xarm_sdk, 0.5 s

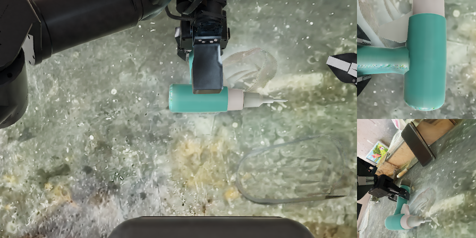R 371 -198 209, 52 65 -55, -85 33 -41, 0. L 457 10 29, -4 8 -100, -2 100 8, 41. Camera 151 -1 857, 21 6 -98, 2 -100 -6
right.set_servo_cartesian([371.3, -198.2, 208.5, -143.0, 46.5, -82.4])
right.set_gripper_position(0)
left.set_servo_cartesian([457.0, 10.3, 28.8, 175.3, -2.3, -178.7])
left.set_gripper_position(331)

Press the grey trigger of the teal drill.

left.set_servo_cartesian([452.4, 12.9, 25.1, 175.0, -3.2, -179.0])
left.set_gripper_position(0)
